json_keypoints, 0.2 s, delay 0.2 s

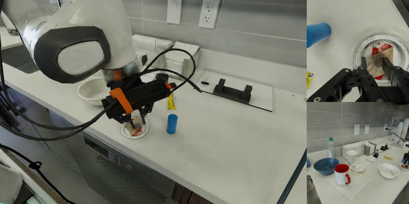R 343 -205 31, 14 -10 -99, -78 60 -17, 28. Camera 76 -417 383, 67 39 -63, 51 -86 1
{"arm": {"points": [325.7, -193.3, 149.0, 361.7, -219.4, 34.9, 323.8, -190.5, 26.6]}}

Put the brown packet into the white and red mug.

{"arm": {"points": [311.2, -185.1, 181.9, 333.6, -202.4, 64.9, 318.0, -190.3, 61.8]}}
